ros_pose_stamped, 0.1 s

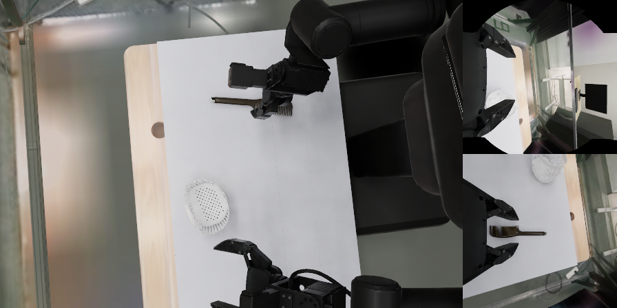R 228 -168 92, 29 -3 -96, -15 -99 -1, 65. L 374 225 236, 81 -12 -58, -15 -99 0, 108. Camera 308 35 1031, 0 -7 -100, -100 9 0
right_pose: {position: {x: 0.2280, y: -0.1676, z: 0.0919}, orientation: {x: 0.986, y: -0.076, z: 0.147, w: 0.006}}
right_gripper: {position: 0.0653}
left_pose: {position: {x: 0.3735, y: 0.2249, z: 0.2365}, orientation: {x: 0.886, y: -0.064, z: 0.457, w: 0.035}}
left_gripper: {position: 0.1080}

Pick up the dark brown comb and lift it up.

right_pose: {position: {x: 0.2199, y: -0.1660, z: 0.0876}, orientation: {x: 0.987, y: -0.075, z: 0.139, w: 0.007}}
right_gripper: {position: 0.0651}
